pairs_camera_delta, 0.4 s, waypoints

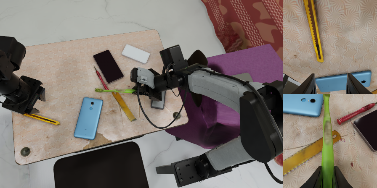R -20 -12 724, -80 23 55, -1 -93 36, 14. L -325 35 625, 5 42 91, 33 -87 38, 37. Camera 728, 14 -36 -92

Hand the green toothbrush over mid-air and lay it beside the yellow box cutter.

R: position x=-69 y=+36 z=-53 rotation rx=-3.6 ry=+5.2 rz=+11.2 grip=-14 | L: position x=+103 y=-26 z=-16 rotation rx=-2.0 ry=+0.7 rz=+0.6 grip=+1
